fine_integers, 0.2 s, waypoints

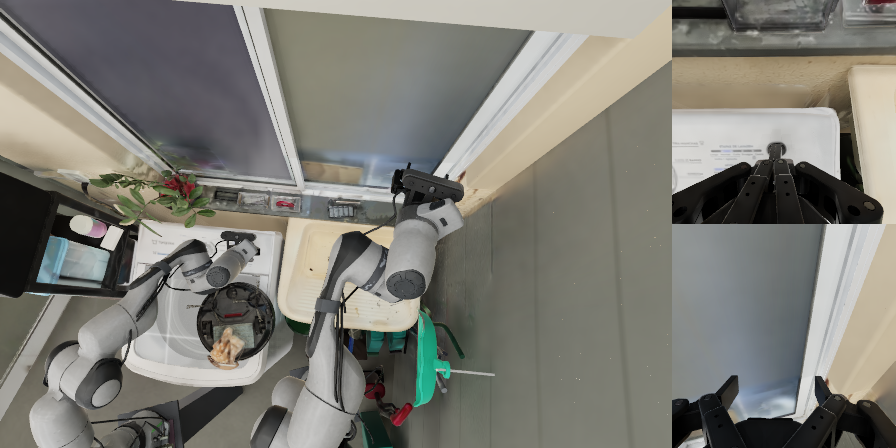R 525 -756 680, 73 -47 -51, -54 -84 1, 88. L 587 -184 71, 42 -15 -89, -33 -94 0, 0. Camera 261 -467 1496, 22 -5 -97, -23 -97 0
52464,-75620,68026,24035,-6971,13747,8840,58714,-18450,7087,29418,-5027,6936,0

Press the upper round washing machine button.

52464,-75620,68026,23945,-6957,13773,8837,59297,-18590,6087,29382,-5003,6897,6
